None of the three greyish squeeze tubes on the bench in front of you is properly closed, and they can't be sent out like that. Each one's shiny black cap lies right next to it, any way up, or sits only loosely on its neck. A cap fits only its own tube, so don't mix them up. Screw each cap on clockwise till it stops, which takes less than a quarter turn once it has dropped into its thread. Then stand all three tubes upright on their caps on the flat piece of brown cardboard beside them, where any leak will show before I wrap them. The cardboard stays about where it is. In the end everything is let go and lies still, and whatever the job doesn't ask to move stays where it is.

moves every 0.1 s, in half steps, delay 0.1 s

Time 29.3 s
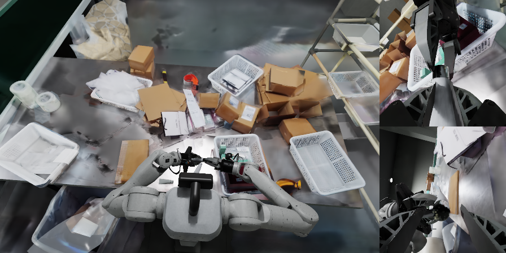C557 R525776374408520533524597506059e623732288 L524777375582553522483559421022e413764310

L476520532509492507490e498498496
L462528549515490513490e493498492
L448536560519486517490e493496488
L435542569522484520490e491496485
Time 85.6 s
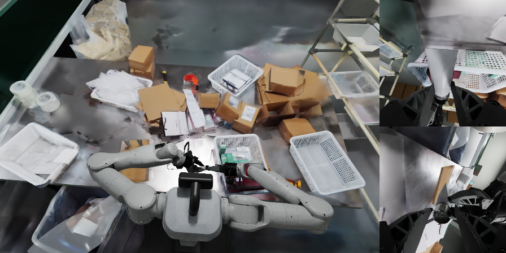C557 R529773360410541515456414473041e627712290 L526776361575565495496513599027e401723341

R503494512487470489500
R503494512487470489500
R501496510494484494500
R503498508498494496500
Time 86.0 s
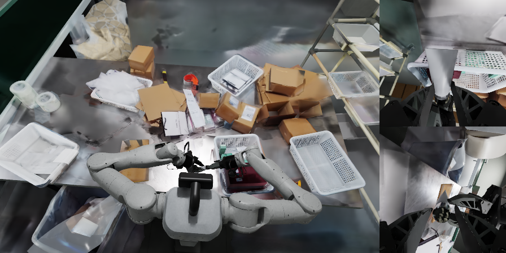C557 R529773361413548492456415472041e625723299 L526776361575565495496513599027e401723341

hold
hold
hold
hold
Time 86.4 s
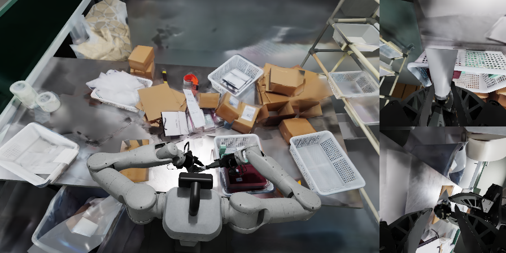C557 R529773361413549490455415472041e625723301 L526776361575565495496513599027e401723341

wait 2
R498500500
R496500502
R498502502500500500460
R500502502500500500460
R500502500500500500474
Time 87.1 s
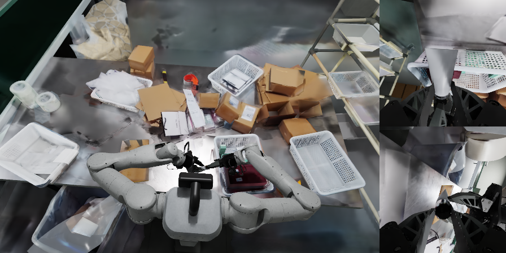C557 R529773361413548490456415472026e625723302 L526776361575565495496513599027e401723341

R500500500500500500476
R500500500502500500476
R500502500502500500476
R496502500
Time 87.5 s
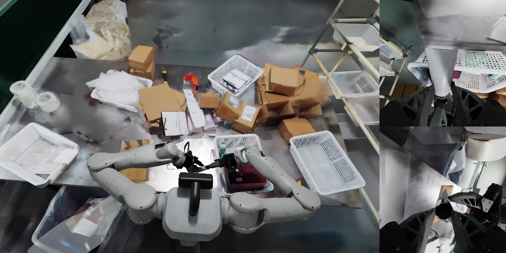C557 R529773362413548490456415472025e625723302 L526776361575565495496513599027e401723341

R494504500
R494504498
R492504499e501488508
R490504499486508499490e501486510
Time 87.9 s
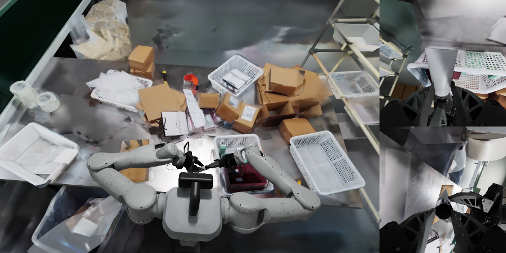C557 R529774362413549490456415472025e625723302 L525777361575566495495513599027e401723341

R492502497472516496490 L504494498
R492500495460520497490 L506494496
R494500494454524496490 L508494495
R494500494452524496490 L508492495
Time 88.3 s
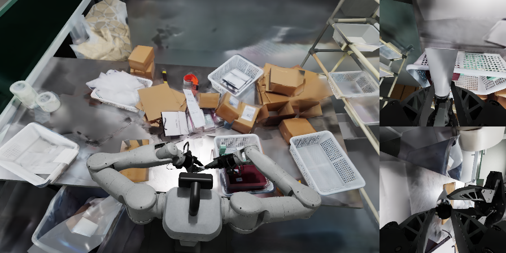C557 R528774362413549491451413500025e625721303 L525777361574567495495513599027e401723340

R496500494452524496490 L506494496
R496498496452526496490 L506494498
R496500498453526494490 L506494498
R496500498453526494490 L504496498
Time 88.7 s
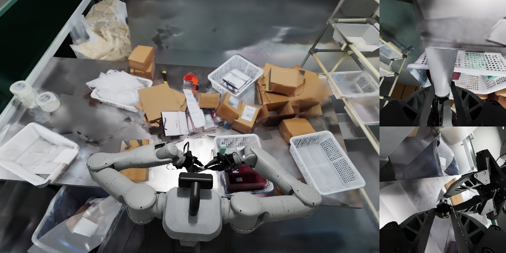C557 R528774362413548490452422541025e625719304 L525777361575566495495513599027e401723340

R498498498451526494490 L504496498
R498498498452526496490 L504496498
R498500498452526496490 L504496498
R498500498451526494490 L502498498
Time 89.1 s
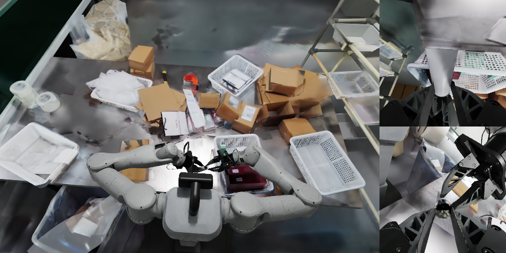C557 R528774362413548490461446575025e625718304 L525777361575566495495513599027e401723341

R498500498451526494490 L502498498
R498500498451528494490 L502498498
R498500498451528494490
R500500500500500500490
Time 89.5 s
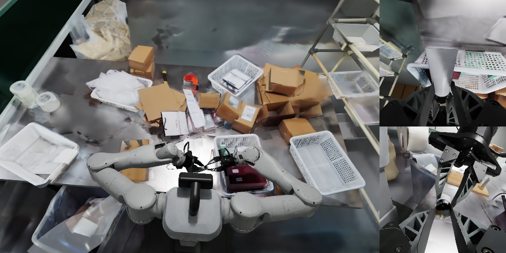C557 R528774362413548490478480596025e625718304 L525777361575566495495513599027e401723341

R500500500500500500490
R502500500486508497490
R500500500494504498490
hold
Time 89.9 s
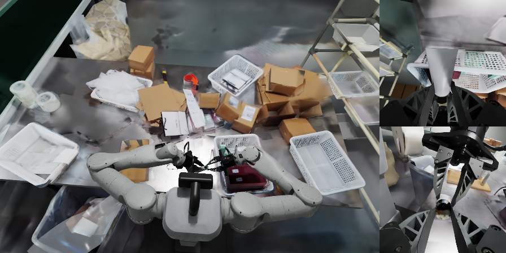C557 R528774362413549490480485597025e625718304 L525777361575566495495513599027e401723341

R498502500
R496502500
R496502500
R496502500490506499490
R496502500480512498490
R496502500476514498490
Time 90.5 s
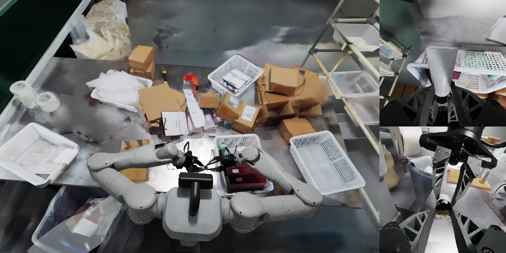C557 R528774362413549490485493599025e625718304 L525777361575566495495513599027e401723341

R500500500500500500490
R500500500500500500490
R500500500494504498490
hold
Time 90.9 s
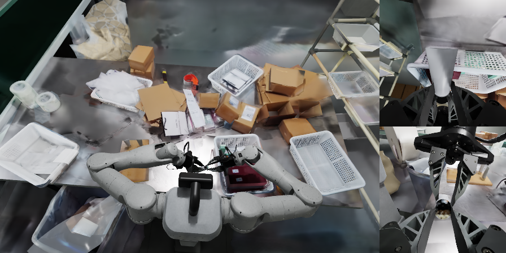C557 R528774362413548490487497599025e625718304 L525777361575566495495513599027e401723341

hold
hold
R500500500488506499490
R500500500478512498490
R500500500476514498490
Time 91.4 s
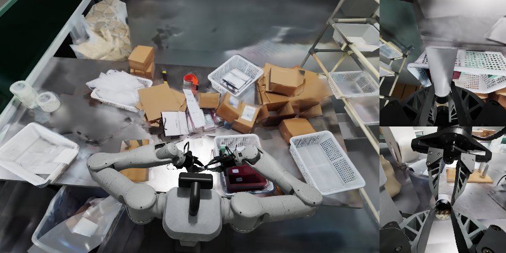C557 R528774361413548490490504599025e625717304 L525777361575566495495513599027e401723341

R500500500500500500490
R500500500500500500490
R500500500494504498490
hold
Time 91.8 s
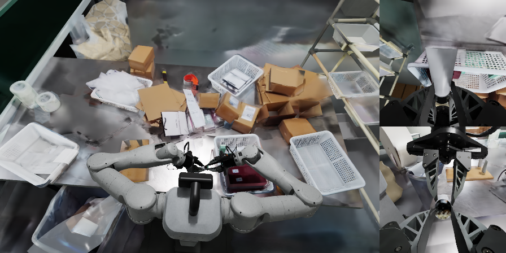C557 R528774361413548490494510599025e625717304 L525777361575566495496513599027e401723341

hold
hold
R500500500500500500536
R500500500500500500536
R500500500500500500529
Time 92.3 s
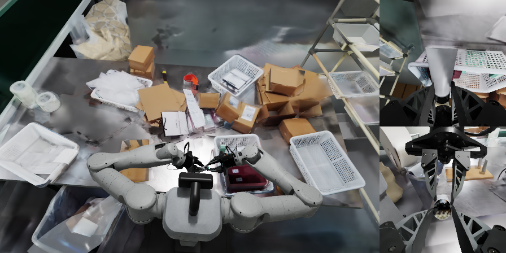C557 R528774361413548490494511599041e625717304 L526776360576565494496513599027e401723341

R500500500500500500509 L496502506
L496502506
L498502504
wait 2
L496502504e498498498
L487504511498494502490e493494492
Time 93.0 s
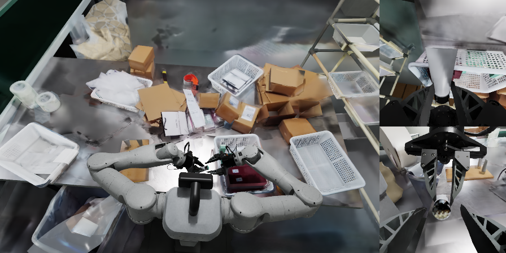C557 R528774361413548490494510599059e625717304 L526776360575565494496513599027e400722340

L471506520494488502490e485486483
L456506529490480503490e476480474
L443508540486472501490e471474462
L430506550484466501490e466470452
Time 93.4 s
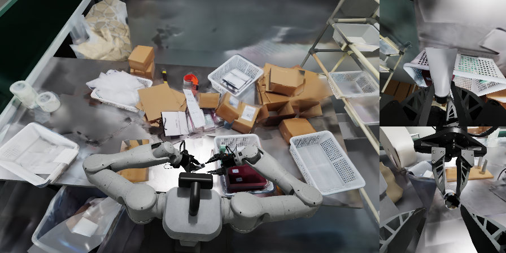C557 R528774361413548490494510599059e625717304 L519777365575566498485519597027e397720336

L414506559484460501490e464468443
L403500564482452497490e463466431
L391496569479444494490e464468419
L377492572481438489490e467472408
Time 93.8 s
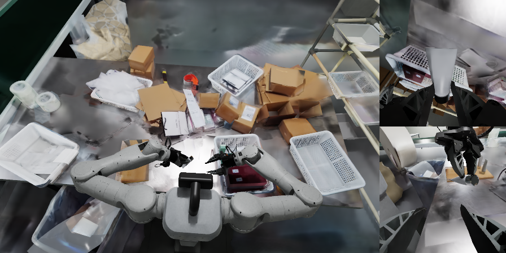C557 R528774361413548490494510599059e625717304 L502778376575565512457534584027e390714324

L365488571481434485490e472476398
L353484567481428481490e479484389
L342482560480422475490e489492382
L333484547480418469490e499504376
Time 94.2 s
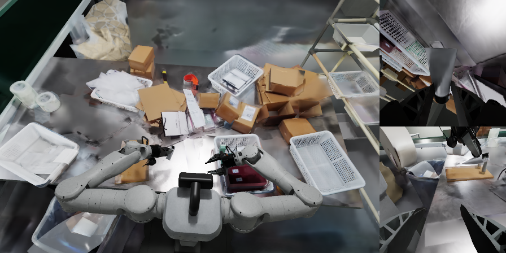C557 R528774361413548490494510599059e625717304 L475775390570560539429552548027e386710303

L329476541485414461490e510516373
L325482523487414457490e522526372
L326498501484414451490e535538375
L336508484486414445490e547550382
